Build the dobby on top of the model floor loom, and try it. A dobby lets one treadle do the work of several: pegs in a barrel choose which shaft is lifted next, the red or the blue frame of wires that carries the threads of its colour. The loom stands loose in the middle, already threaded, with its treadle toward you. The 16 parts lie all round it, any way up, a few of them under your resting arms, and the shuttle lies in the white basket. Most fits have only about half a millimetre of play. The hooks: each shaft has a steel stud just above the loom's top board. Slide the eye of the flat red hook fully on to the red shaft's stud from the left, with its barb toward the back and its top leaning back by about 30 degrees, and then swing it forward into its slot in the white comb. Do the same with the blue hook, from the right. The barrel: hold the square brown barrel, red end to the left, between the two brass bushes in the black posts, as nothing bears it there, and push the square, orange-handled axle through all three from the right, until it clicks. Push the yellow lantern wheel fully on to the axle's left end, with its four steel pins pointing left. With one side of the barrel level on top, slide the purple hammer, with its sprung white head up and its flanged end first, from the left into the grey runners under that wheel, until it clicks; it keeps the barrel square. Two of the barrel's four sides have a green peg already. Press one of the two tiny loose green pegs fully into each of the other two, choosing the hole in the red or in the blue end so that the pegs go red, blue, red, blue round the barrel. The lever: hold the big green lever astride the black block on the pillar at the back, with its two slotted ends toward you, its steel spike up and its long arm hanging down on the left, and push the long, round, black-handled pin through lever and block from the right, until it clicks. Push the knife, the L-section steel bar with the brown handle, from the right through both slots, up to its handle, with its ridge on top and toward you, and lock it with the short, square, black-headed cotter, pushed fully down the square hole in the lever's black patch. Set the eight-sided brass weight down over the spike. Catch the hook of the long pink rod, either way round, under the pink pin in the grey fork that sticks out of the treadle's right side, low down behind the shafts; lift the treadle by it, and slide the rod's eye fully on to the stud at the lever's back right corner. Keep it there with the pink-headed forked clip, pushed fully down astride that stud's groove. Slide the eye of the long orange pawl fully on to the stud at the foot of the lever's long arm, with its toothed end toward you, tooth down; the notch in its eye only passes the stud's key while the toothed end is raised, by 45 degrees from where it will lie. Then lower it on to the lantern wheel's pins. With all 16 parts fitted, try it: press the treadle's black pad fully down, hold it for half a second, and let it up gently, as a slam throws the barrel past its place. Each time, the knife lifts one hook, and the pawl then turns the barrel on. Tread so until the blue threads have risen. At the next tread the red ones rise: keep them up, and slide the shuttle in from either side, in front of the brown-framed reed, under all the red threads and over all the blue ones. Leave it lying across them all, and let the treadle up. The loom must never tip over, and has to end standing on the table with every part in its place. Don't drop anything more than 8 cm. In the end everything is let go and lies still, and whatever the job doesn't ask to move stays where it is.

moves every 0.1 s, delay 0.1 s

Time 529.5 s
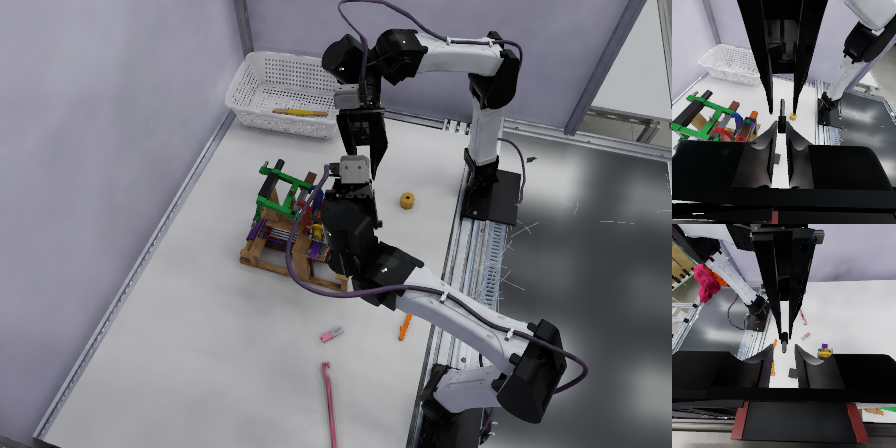C555 R512678399493528404402517512029 L512679397514506599598484487011

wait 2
R500499505
R500497509
R501496511
R501495509
R502497508
R503499507
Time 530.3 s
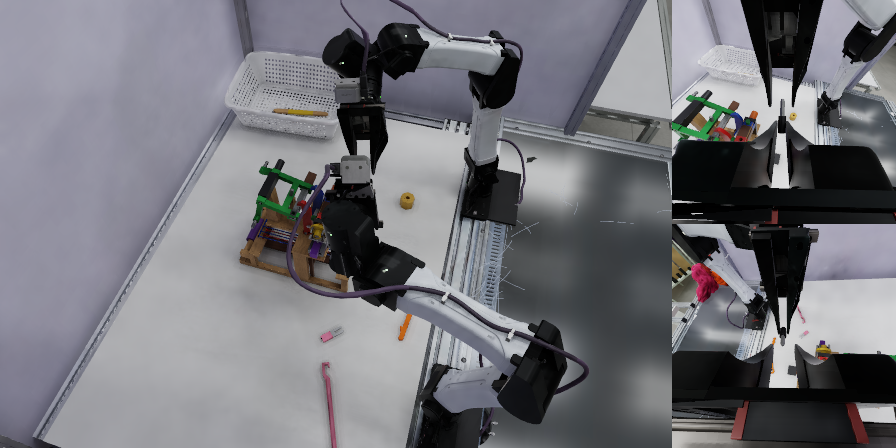C555 R512676402491529405402516514029 L512679397514506599598484487011

R503498507498498499500
R502498508498498499500
R502498505498497499500
R503498502499497499500
R502499500499497499500
